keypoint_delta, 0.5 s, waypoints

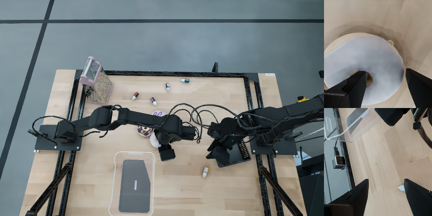R 188 849 189, -57 75 -33, 30 56 77, 40. L -5 1009 268, -19 98 -4, 24 0 -97, 41. Camera 1034, 0 91 41, 100 0 0

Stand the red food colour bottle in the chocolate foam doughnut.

R500500500499497497501502504 L504478501499499505501499496
